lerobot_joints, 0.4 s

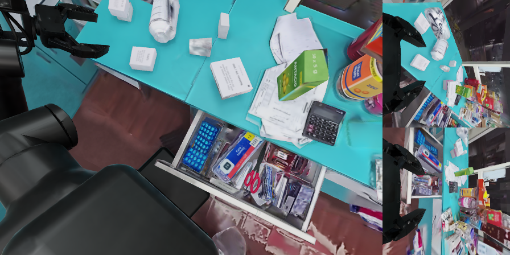R joints 27 -19 -67 -155 -3 71 84, 273 -419 169, 74 29 -61, 37 -93 0, 102. L joints 26 25 75 -152 7 74 -86, 266 444 196, 75 -30 -59, -37 -93 0, 103. Camera 180 10 668, 14 14 -98, 71 -70 0
{"right_j1.pos": 27.1, "right_j2.pos": -19.3, "right_j3.pos": -67.5, "right_j4.pos": -155.1, "right_j5.pos": -3.2, "right_j6.pos": 71.4, "right_j7.pos": 83.8, "right_grip.pos": 99, "left_j1.pos": 26.2, "left_j2.pos": 24.7, "left_j3.pos": 75.2, "left_j4.pos": -152.0, "left_j5.pos": 7.1, "left_j6.pos": 74.0, "left_j7.pos": -86.5, "left_grip.pos": 100}

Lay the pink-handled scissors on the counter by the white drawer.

{"right_j1.pos": 34.1, "right_j2.pos": -14.1, "right_j3.pos": -44.7, "right_j4.pos": -160.6, "right_j5.pos": -1.1, "right_j6.pos": 70.4, "right_j7.pos": 64.2, "right_grip.pos": 77, "left_j1.pos": 26.2, "left_j2.pos": 24.7, "left_j3.pos": 75.2, "left_j4.pos": -152.0, "left_j5.pos": 7.1, "left_j6.pos": 74.0, "left_j7.pos": -86.5, "left_grip.pos": 100}
